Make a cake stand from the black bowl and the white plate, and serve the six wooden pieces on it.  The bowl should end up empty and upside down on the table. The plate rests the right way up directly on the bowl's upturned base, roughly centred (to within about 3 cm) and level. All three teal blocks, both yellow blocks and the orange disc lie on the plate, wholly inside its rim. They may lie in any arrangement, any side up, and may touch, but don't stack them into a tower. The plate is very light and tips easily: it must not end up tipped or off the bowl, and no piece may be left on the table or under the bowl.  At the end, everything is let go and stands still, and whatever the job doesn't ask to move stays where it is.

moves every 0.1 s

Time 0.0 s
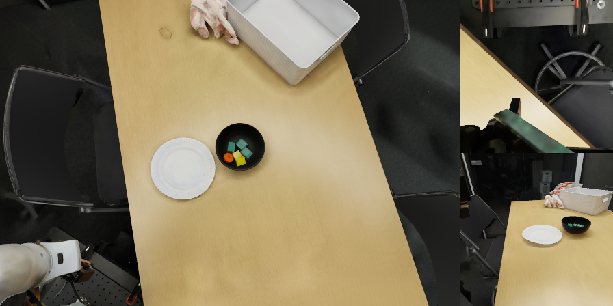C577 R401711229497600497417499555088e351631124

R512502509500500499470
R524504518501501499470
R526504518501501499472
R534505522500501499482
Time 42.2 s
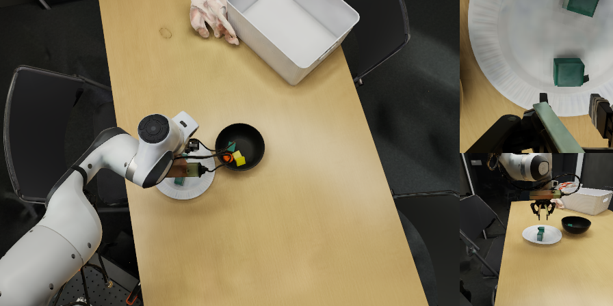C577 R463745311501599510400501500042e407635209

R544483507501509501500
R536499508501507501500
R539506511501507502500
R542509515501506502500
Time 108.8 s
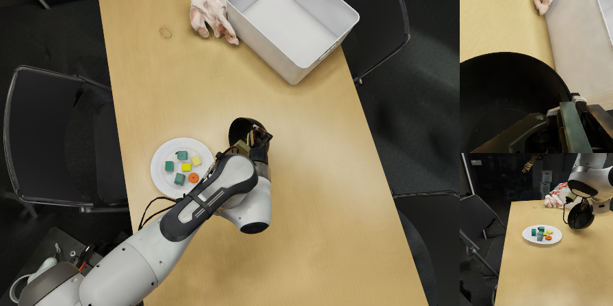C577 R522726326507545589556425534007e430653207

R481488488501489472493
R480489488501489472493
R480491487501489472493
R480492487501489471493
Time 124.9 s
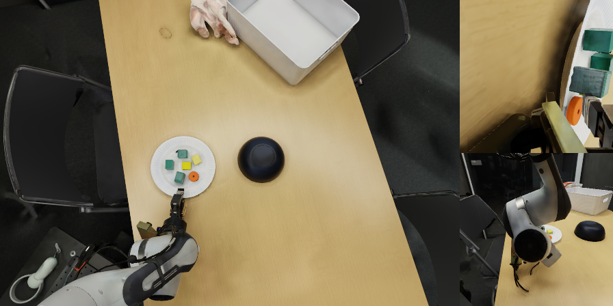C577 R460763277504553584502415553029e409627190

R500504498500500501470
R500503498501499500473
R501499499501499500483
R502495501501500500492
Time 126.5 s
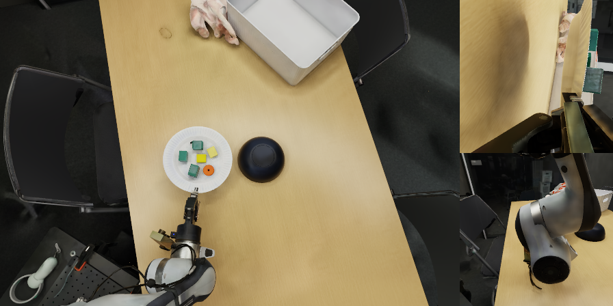C577 R475744278508524597500403525002e413628185

R531482502
R534489502499501502498
R529494502
R535499504499501503498
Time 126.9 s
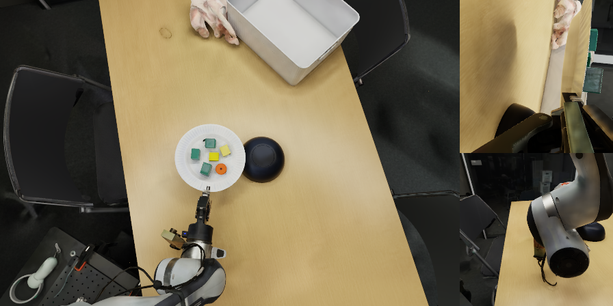C577 R485740279511524596500403524002e415628185

R538502505499501503498
R533503505499500503498
R537504506499500503498
R541504506499500503498
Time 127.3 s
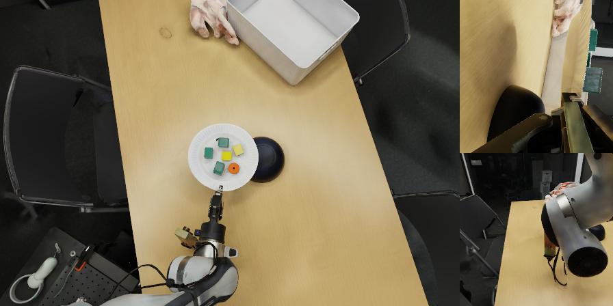C577 R496740280513524596500403524002e419632186

R535503506499500503498
R538503506499501503498
R541503507499501503498
R534503506499500503498
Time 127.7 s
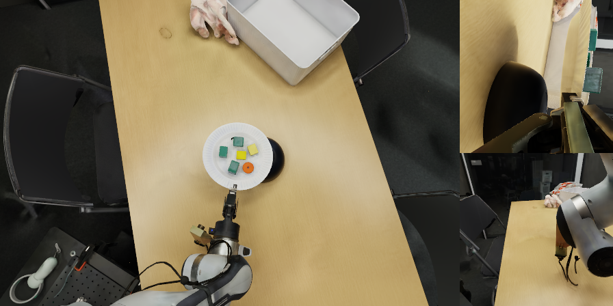C577 R507740281515524596501403524002e424636187

R535502507499500503498
R533503506499500503498
R531503506499500503498
R525502506499500503498
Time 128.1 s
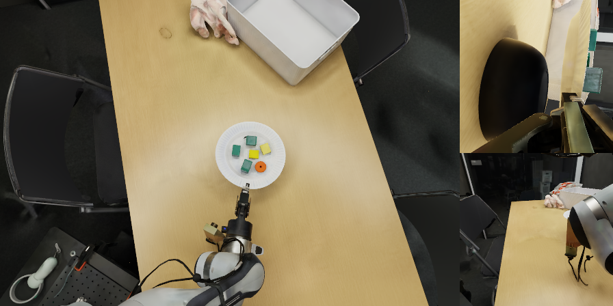C577 R516741281516523596502403524002e429640188

R521502505499500503498
R518502505498500503498
R515501504498499503498
R513500504498499503498
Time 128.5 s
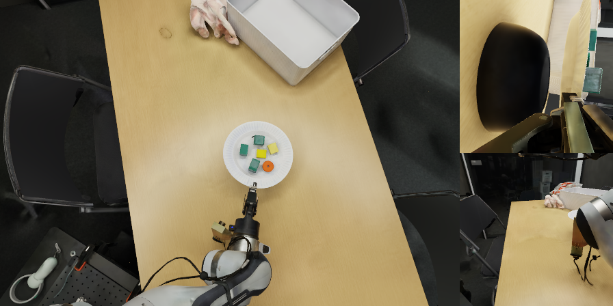C577 R522741282517524596502403524002e431643189

R511500504
R510501504
R510501504
R508501503
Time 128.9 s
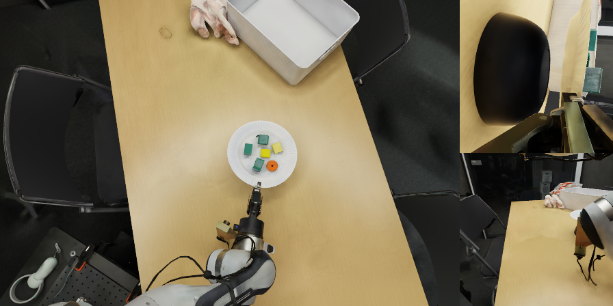C577 R525741282517524596502403524002e432644190

R505501503
R503500503
R500500502
R500500502
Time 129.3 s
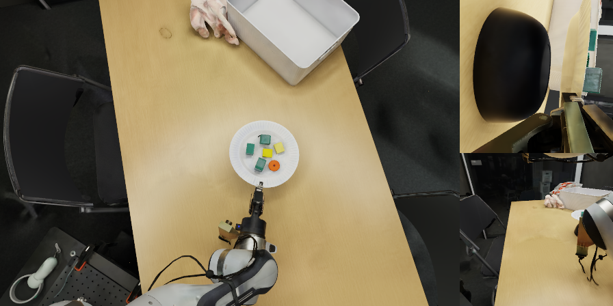C577 R526741283517524596502403524002e433645190

R499500502
R499500502
R499499502
R499500502
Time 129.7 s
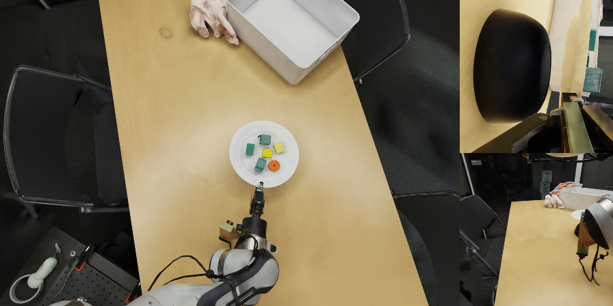C577 R527741283516525596504403524002e433645190

R498500502
R498500502
hold
hold
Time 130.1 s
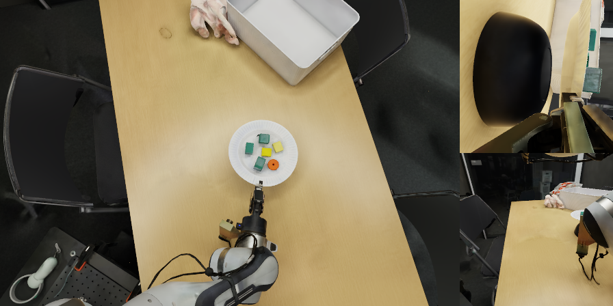C577 R526741283515526595504403525002e433646191

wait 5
R500504499
R501508499
R501512499
R501514500
R502513500
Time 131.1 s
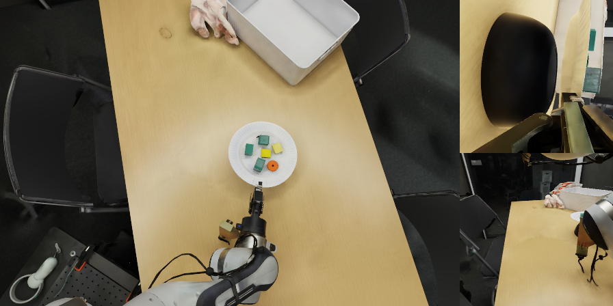C577 R526744283515526595506404526002e433646191

R503512501
R503511501
R504511501
R503509501501501497498
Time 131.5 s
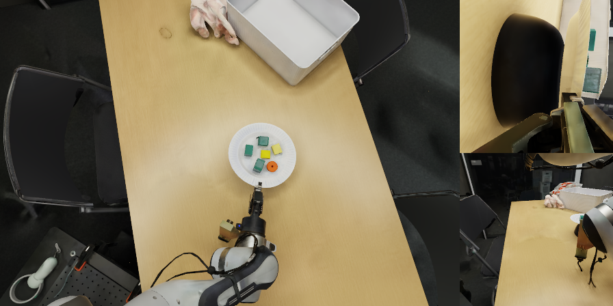C577 R526747283515527595507404526002e434648191

R503506501502501497498
R503503501502501497498
R503503501502501497498
R503503501502501497498
